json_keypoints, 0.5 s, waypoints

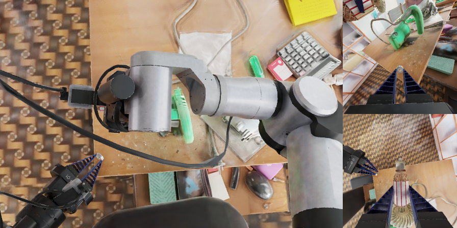R 358 69 198, 18 41 -89, 97 -23 9, 38. L 250 141 58, 60 -68 -41, -80 -49 -35, 20. Camera 172 -39 1012, 17 -3 -99, -17 -99 0
{"right": {"points": [336.4, 19.1, 305.6, 329.5, 75.5, 195.9, 386.2, 62.1, 201.0]}, "left": {"points": [177.7, 223.1, 107.6, 234.0, 131.1, 51.3, 265.8, 150.8, 65.2]}}

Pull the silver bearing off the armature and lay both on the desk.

{"right": {"points": [393.2, -17.9, 311.7, 414.3, 30.7, 203.5, 431.9, 21.3, 204.6]}, "left": {"points": [196.5, 200.9, 129.8, 258.8, 127.3, 57.8, 274.6, 138.6, 62.6]}}
